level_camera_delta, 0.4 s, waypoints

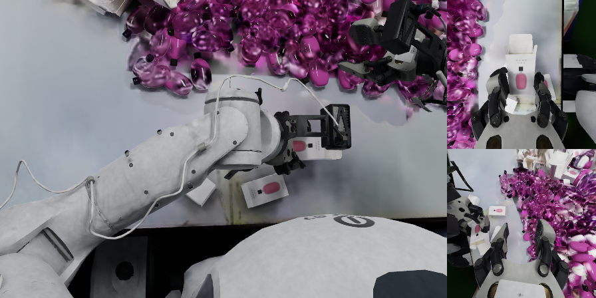R 348 652 251, -75 61 27, 34 1 94, 57. L 295 755 99, 67 74 2, 3 0 -100, 51. Camera 857, 21 97 12, 98 -21 0

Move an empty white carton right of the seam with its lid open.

R535489539501514499499 L604520487500501516496
